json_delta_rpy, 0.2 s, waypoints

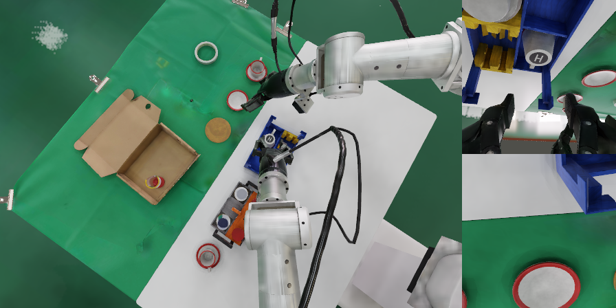R 525 -229 109, 47 8 -88, 4 99 11, 107. L 375 -126 135, 22 -60 -77, 94 35 0, 54. Camera 402 84 886, 8 -13 -99, -83 -55 0

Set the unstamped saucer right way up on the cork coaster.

{"right": {"position": {"x": 1.5, "y": 6.9, "z": -6.6}, "rotation": {"roll": -3.4, "pitch": -1.1, "yaw": 1.0}}, "left": {"position": {"x": 0.0, "y": -0.3, "z": 0.1}, "rotation": {"roll": 0.1, "pitch": 0.0, "yaw": 0.0}, "grip": 0.47}}
